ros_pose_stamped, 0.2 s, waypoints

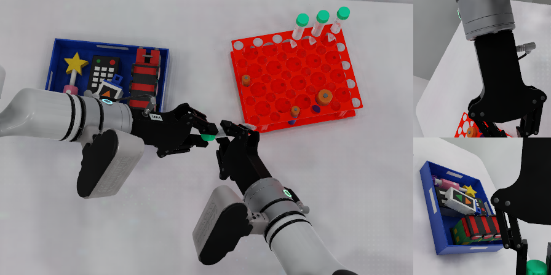R 395 3 160, 77 33 -54, 63 -39 67, 16. L 383 33 189, 8 -77 -63, -49 52 -70, 20. Camera 172 31 932, 27 0 -96, 0 -100 0
right_pose: {position: {x: 0.3949, y: 0.0025, z: 0.1599}, orientation: {x: 0.691, y: 0.540, z: 0.466, w: 0.122}}
right_gripper: {position: 0.0159}
left_pose: {position: {x: 0.3831, y: 0.0334, z: 0.1888}, orientation: {x: 0.244, y: -0.869, z: 0.423, w: 0.074}}
left_gripper: {position: 0.0203}

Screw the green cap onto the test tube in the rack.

right_pose: {position: {x: 0.3946, y: 0.0032, z: 0.1603}, orientation: {x: 0.690, y: 0.539, z: 0.466, w: 0.124}}
right_gripper: {position: 0.0000}
left_pose: {position: {x: 0.3804, y: 0.0307, z: 0.1880}, orientation: {x: -0.011, y: -0.928, z: 0.370, w: -0.036}}
left_gripper: {position: 0.0000}
